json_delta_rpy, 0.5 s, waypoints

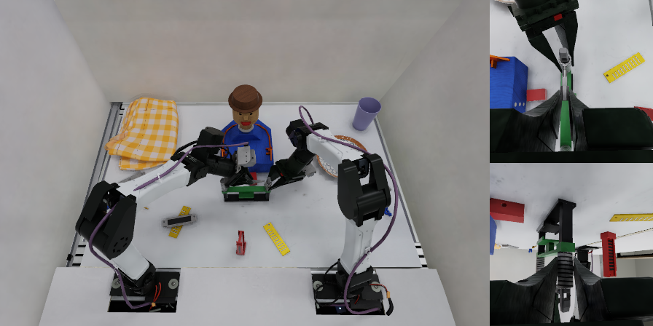R 300 -82 87, -22 46 -86, -88 -48 -3, 20. L 292 -15 142, 3 -88 -47, -100 -3 -1, 12. Camera -139 -17 935, 53 2 -85, 1 -100 -2

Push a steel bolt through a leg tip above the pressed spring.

{"right": {"position": {"x": 3.0, "y": -7.5, "z": -22.8}, "rotation": {"roll": -3.6, "pitch": 0.5, "yaw": 0.0}, "grip": 0.00}, "left": {"position": {"x": 1.6, "y": -7.9, "z": 0.1}, "rotation": {"roll": 0.0, "pitch": -0.5, "yaw": -1.5}, "grip": 0.00}}
